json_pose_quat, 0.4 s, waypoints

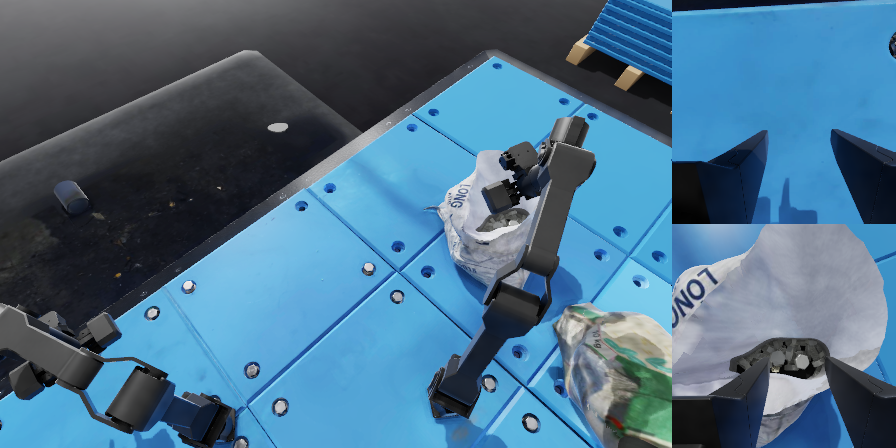R 387 -462 247, 45 -11 -89, 20 -95 22, 40. L 137 508 126, 5 10 -99, 59 -81 -6, 44. Camera -101 -13 944, 54 -4 -84, -10 -99 -2
{"right": {"position": [0.387, -0.462, 0.247], "rotation": [0.085, 0.963, 0.125, 0.222], "gripper": 0.040}, "left": {"position": [0.137, 0.508, 0.126], "rotation": [0.042, -0.949, -0.309, -0.038], "gripper": 0.044}}

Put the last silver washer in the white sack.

{"right": {"position": [0.385, -0.460, 0.269], "rotation": [0.093, 0.958, 0.124, 0.243]}}
